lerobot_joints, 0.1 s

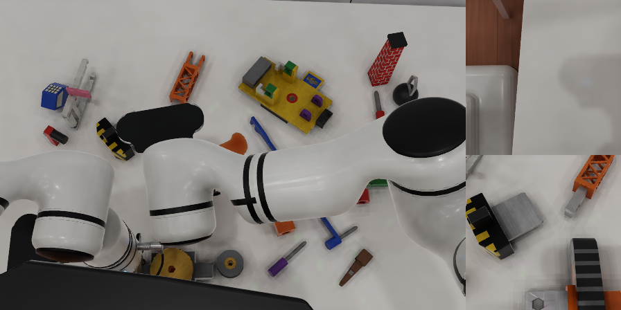R joints 75 118 22 66 -134 63 88, 336 23 27, 34 6 -94, 16 -99 0, 24. L joints -68 -98 -9 -92 116 -57 -187, 216 100 19, 0 0 -100, 100 -1 0, 22. Camera 97 -34 756, 38 -2 -93, -4 -100 0
{"right_j1.pos": 75.5, "right_j2.pos": 118.0, "right_j3.pos": 21.6, "right_j4.pos": 66.4, "right_j5.pos": -134.4, "right_j6.pos": 63.0, "right_j7.pos": 88.0, "right_grip.pos": 37, "left_j1.pos": -68.5, "left_j2.pos": -97.6, "left_j3.pos": -9.0, "left_j4.pos": -91.5, "left_j5.pos": 116.3, "left_j6.pos": -56.5, "left_j7.pos": -187.4, "left_grip.pos": 35}

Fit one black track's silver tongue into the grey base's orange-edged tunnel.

{"right_j1.pos": 76.5, "right_j2.pos": 114.1, "right_j3.pos": 22.8, "right_j4.pos": 72.8, "right_j5.pos": -133.0, "right_j6.pos": 65.8, "right_j7.pos": 88.4, "right_grip.pos": 21, "left_j1.pos": -70.2, "left_j2.pos": -95.1, "left_j3.pos": -10.6, "left_j4.pos": -95.0, "left_j5.pos": 114.5, "left_j6.pos": -58.2, "left_j7.pos": -187.7, "left_grip.pos": 17}
